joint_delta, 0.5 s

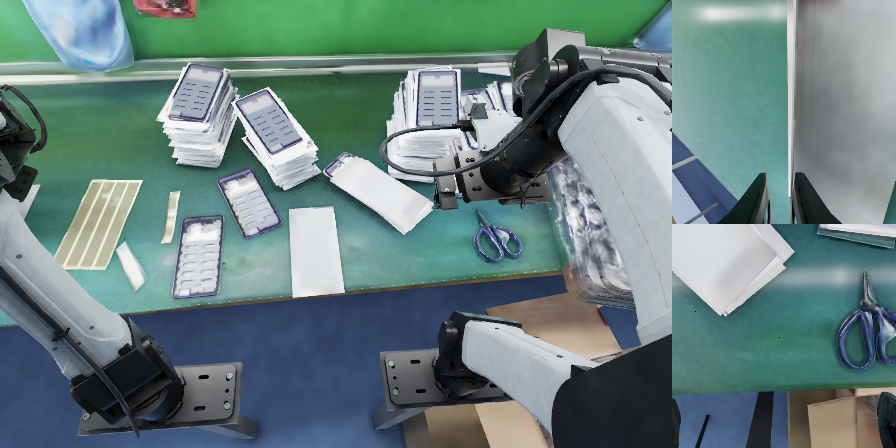R joints -12 62 59 -70 -4 -14, 209 -242 164, 29 1 -96, 5 -100 0, 98. L joints 34 115 76 -24 -38 41, 320 549 69, -4 72 -69, 3 -69 -72, 14. Camera -91 -5 562, 55 -8 -83, -8 -100 4

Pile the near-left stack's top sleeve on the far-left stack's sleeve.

R500500500500500500501 L501509500497504497584
